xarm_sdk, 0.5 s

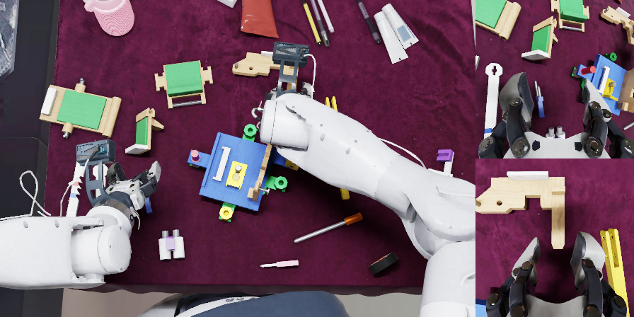R 574 -80 54, 55 -6 -83, -11 -99 0, 44. L 388 214 129, 73 -17 -67, 11 -93 36, 70. Camera 118 21 1326, 24 0 -97, 2 -100 0
right.set_servo_cartesian([574.2, -80.1, 54.0, 179.7, -33.5, -6.3])
right.set_gripper_position(297)
left.set_servo_cartesian([387.6, 214.5, 128.7, 151.8, -40.9, 26.3])
left.set_gripper_position(469)

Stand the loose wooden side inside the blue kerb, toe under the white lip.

right.set_servo_cartesian([588.3, -84.3, 29.1, 180.2, -33.4, -6.0])
left.set_servo_cartesian([387.5, 214.3, 128.6, 151.9, -40.8, 26.2])
left.set_gripper_position(471)
